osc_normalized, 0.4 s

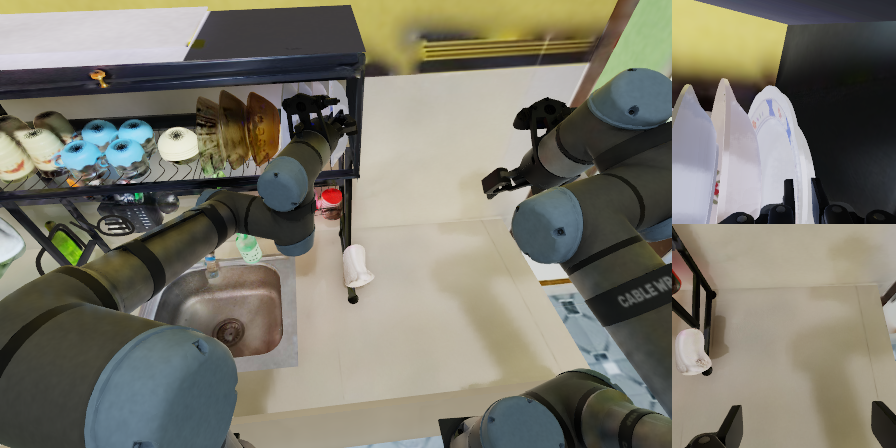R 376 -366 774, 45 -1 -89, 1 -100 1, 88. L 583 -36 842, 93 -34 -16, -30 -93 21, 15. Camera -124 -4 1261, 67 -2 -74, -6 -100 -3

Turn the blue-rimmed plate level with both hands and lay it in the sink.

[0.000, 0.000, 0.000, 0.000, 0.000, 0.000, -1.00, 0.005, -0.004, 0.000, 0.000, 0.003, 0.008, 0.99]
